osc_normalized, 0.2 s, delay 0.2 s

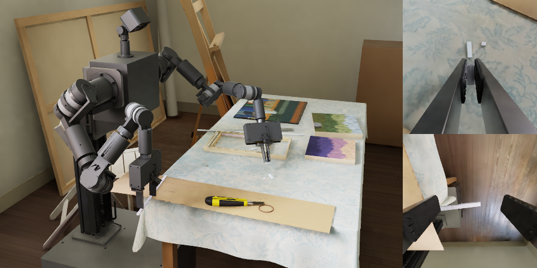R 287 -415 65, -2 1 -100, -2 -100 0, 86. L 606 91 59, 30 -49 -82, -86 -51 -1, 9. Camera 951 -1677 823, -32 88 -34, 94 34 0

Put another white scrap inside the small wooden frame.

[0.000, 0.000, 0.000, 0.000, 0.000, 0.000, -1.00, -0.029, 0.075, 0.088, 0.000, -0.001, 0.002, 1.00]
